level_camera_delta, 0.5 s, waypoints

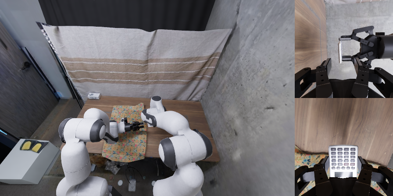R 88 962 614, 0 100 0, 18 0 -98, 53. L -16 965 589, 99 0 17, 1 -100 -3, 46. Camera 1160, 2 72 70, 100 -3 0

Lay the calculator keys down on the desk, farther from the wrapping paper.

R497498503500501501460 L511506508496501499501
